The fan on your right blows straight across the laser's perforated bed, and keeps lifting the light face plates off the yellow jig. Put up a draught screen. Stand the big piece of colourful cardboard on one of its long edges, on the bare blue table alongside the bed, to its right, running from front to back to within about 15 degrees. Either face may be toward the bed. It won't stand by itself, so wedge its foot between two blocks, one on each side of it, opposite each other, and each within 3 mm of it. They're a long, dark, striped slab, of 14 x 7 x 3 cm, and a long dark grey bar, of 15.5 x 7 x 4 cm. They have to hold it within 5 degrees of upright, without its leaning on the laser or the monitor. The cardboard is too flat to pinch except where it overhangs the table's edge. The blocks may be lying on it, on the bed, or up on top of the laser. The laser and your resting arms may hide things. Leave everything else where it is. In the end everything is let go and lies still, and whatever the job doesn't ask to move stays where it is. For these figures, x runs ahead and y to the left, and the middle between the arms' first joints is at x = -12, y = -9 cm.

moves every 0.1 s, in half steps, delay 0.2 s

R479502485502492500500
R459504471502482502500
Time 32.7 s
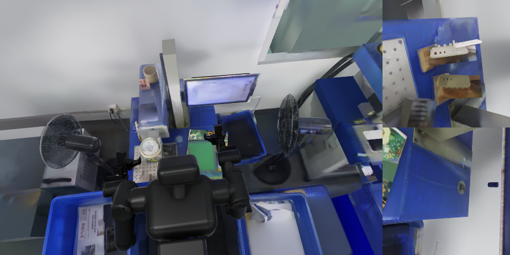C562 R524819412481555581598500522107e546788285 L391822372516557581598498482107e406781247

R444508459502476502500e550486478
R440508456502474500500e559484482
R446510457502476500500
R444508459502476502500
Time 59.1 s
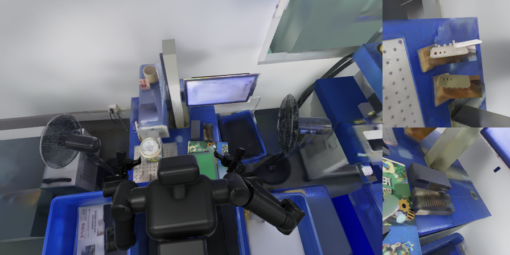C562 R532818375458545578582555513082e595751267 L391822372516557581598498482107e406781247

R540514439491494521500
R541514437491494523500
R535518444492494517500
R531520445492494519500
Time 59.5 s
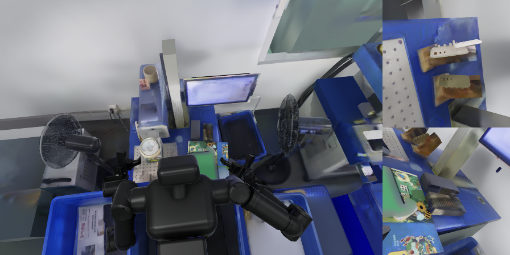C562 R541819361444539573569571515082e597742261 L391822372516557581598498482107e406781247

R530520439492492525500
R528520447492494519500
R528520447492494517500
R528518439491490523500
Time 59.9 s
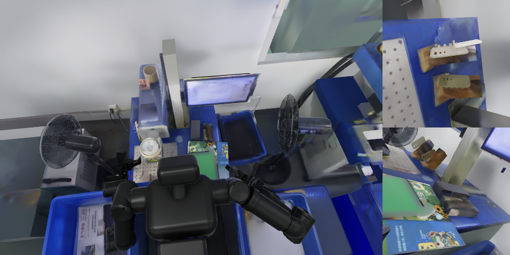C562 R547822350435532569556582514082e597738259 L391822372516557581598498482107e406781247

R526522446492492519500
R526522448492492519500e496512499
R525522442490492525500e493520503
R524520454492496519500
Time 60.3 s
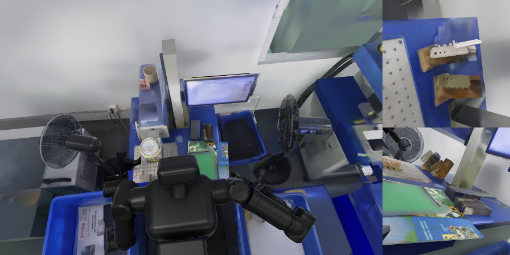C562 R551825339426525563542590514082e598738260 L391822372516557581598498482107e406781247

R520528455491494521500
R519534453490490526500
R515530469492494517500
R505530485493494515500
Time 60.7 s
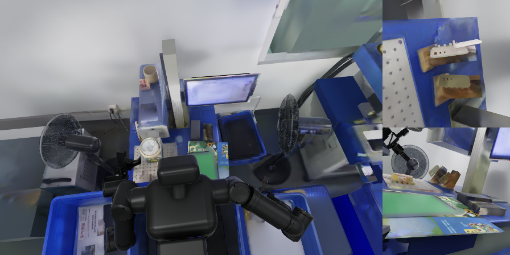C562 R556829328419515557525596510082e597742261 L391822372516557581598498482107e406781247

R501534486492492517500
R500536490493494515500
R499528494495496513500
R499524496495496511500
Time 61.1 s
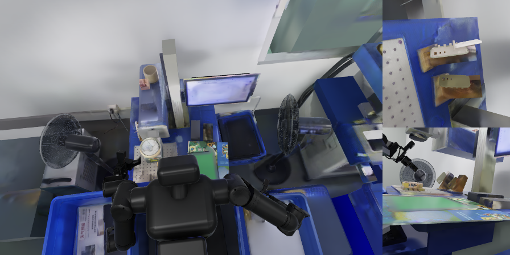C562 R557835323415508552512599505082e595750266 L391822372516557581598498482107e406781247

R498520498496498507500
R498518500497498505500
R498516498496498507500
R498516498496498507500
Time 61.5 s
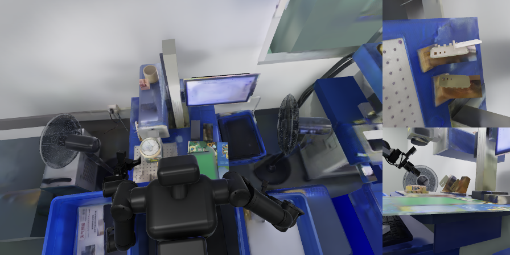C562 R557839322413503550505600503082e592757270 L391822372516557581598498482107e406781247

R498516498497498505500
R498512500
R498506502
hold
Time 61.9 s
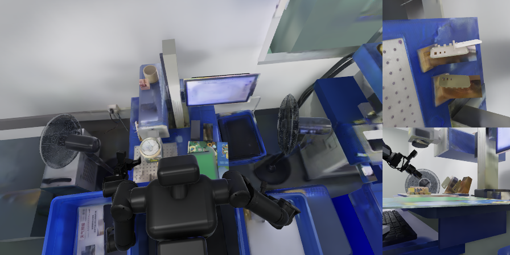C562 R557842321413500549501600501082e590761273 L391822372516557581598498482107e406781247

hold
hold
R489514506500498502460
R477528511500498502460
R465526521500500500460
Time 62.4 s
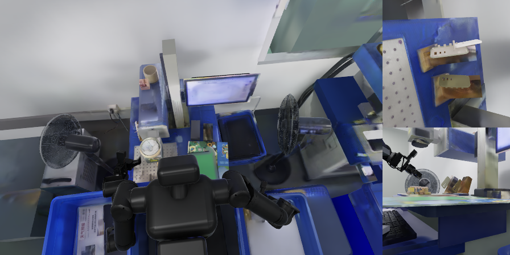C562 R557843321412500548501600500077e589762273 L391822372516557581598498482107e406781247

R464520523500500500478
R476510515500500500489
R479504514
R479500514
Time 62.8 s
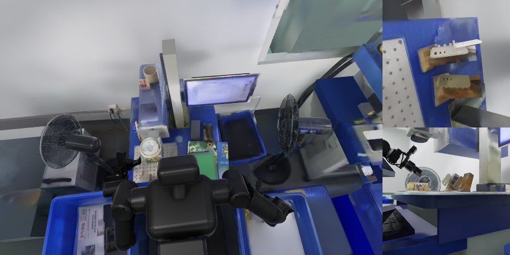C562 R551848324412500548500600500033e586767275 L391822372516557581598498482107e406781247

R479498514
R484498509
R486498507
R488500508
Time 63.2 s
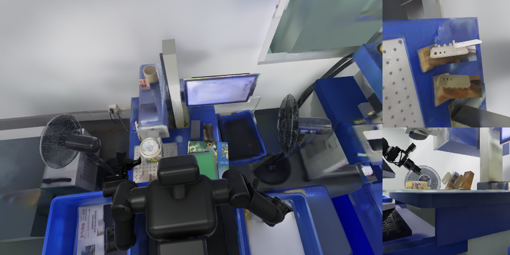C562 R546848327412501548501600500031e585767275 L391822372516557581598498482107e406781247

R488500508
R488500510
R488498510
R492498507
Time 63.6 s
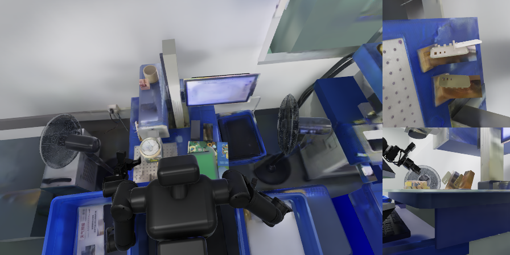C562 R544848327412501548501600500031e585768275 L391822372516557581598498482107e406781247

hold
hold
hold
R502500502500500500470
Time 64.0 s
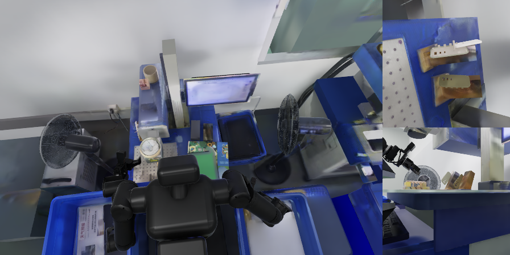C562 R543848328412501548501600500031e584768275 L391822372516557581598498482107e406781247

R502500500500500500470
R500500500500500500481
hold
hold
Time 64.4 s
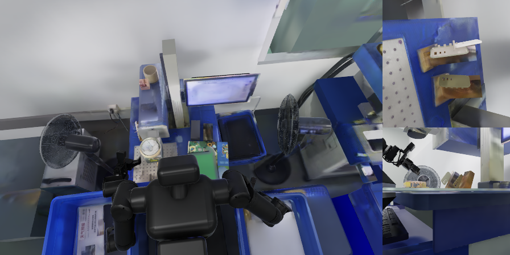C562 R543848329412500548501600500004e584768275 L391822372516557581598498482107e406781247

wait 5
R502474490503500497497
R505448479506500491497
R509418477506498481497
R510402484504498472497
R509388496503496468497
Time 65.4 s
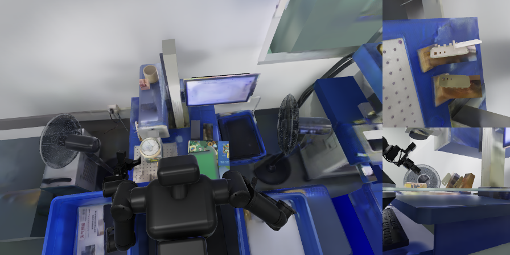C562 R543842327413504548506600502005e590759270 L391822372516557581598498482107e406781247

R508386502499494467497
R507384508500494465497e533350479
R506386510500494465497e504364456
R503392513500496463497
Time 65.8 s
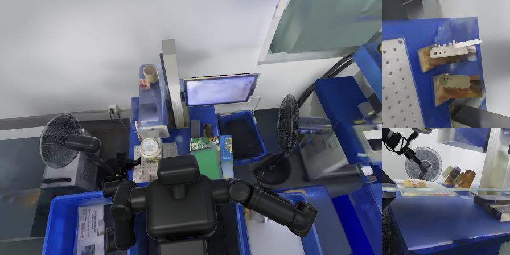C562 R546820329415524547530595504005e601731264 L391822372516557581598498482107e406781247

R497398522500496461497
R488406528500496461497
R480414533502496462497
R471422537502496464497e475460472
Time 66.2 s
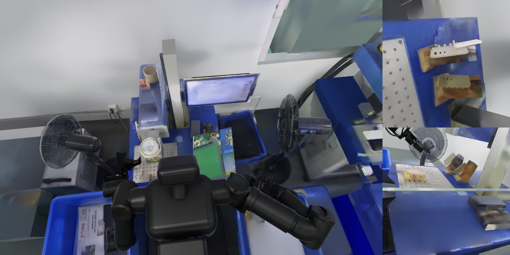C562 R546800332424547545554584504005e599709255 L391822372516557581598498482107e406781247

R467430540502496464497e485476484
R459436544504494462497
R453442547504494462497
R447448546504494462497
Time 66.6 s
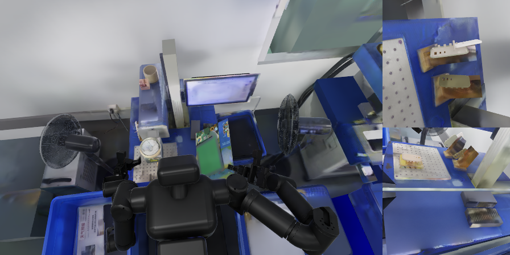C562 R542787339437564544573569504005e595701250 L391822372516557581598498482107e406781247

R446450548504494462497
R443456545503496466497e552532606
R443460543505496468497e553544633
R454470531505496479497
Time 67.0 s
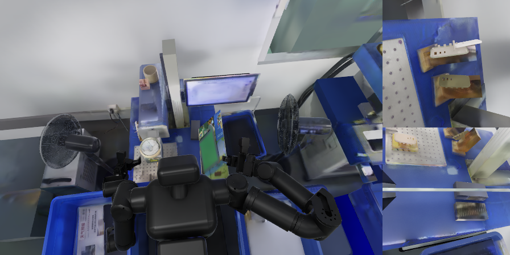C562 R532777349460581544590542505005e602701264 L391822372516557581598498482107e406781247

R450478530503498478497
R445482535502502474497
R441484526502498480497
R447492517500500484497
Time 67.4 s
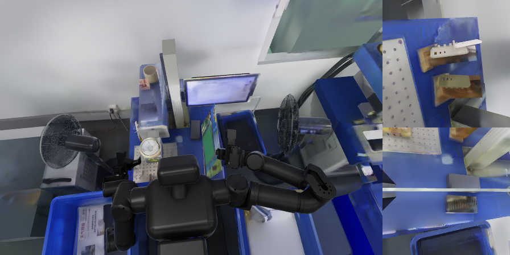C562 R523772357478586545597523504005e609709290 L391822372516557581598498482107e406781247

R451500516499502485497
R452502514498502489497
R463504510498502489497
R478502507499500494497
